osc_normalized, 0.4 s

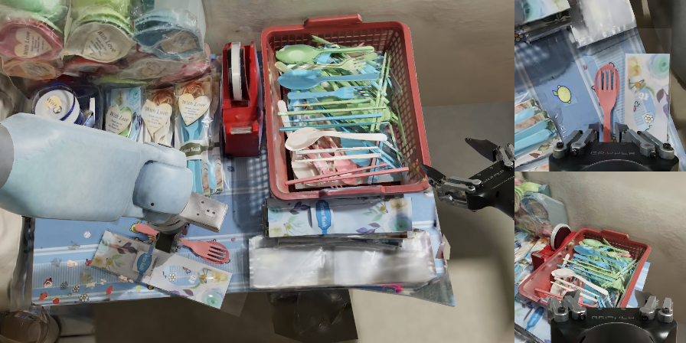R 441 -297 225, 70 34 -63, 43 -90 -2, 78. L 397 107 17, 0 0 -100, -92 40 0, 23. Camera 124 -2 1078, 34 -3 -94, -7 -100 0

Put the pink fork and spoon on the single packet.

[0.099, 0.215, -0.213, -0.297, 0.409, 0.430, -0.04, -0.001, 0.002, -0.026, 0.000, 0.000, 0.000, 0.64]
